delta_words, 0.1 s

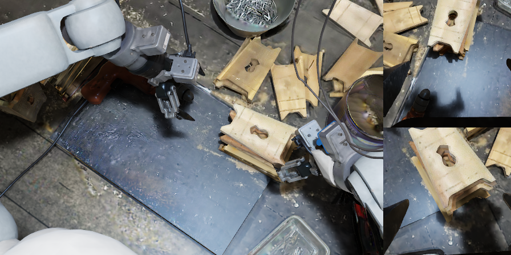R 214 992 265, -29 88 39, 82 1 58, 101. L 16 924 361, 59 80 -12, -21 0 -98, 101. Camera 1186, 0 95 30, 100 0 0

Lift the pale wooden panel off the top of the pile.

R left 15 down 3 away 21 tipnear 2 ccw 8 tipright 3 L down 1 tipaway 0
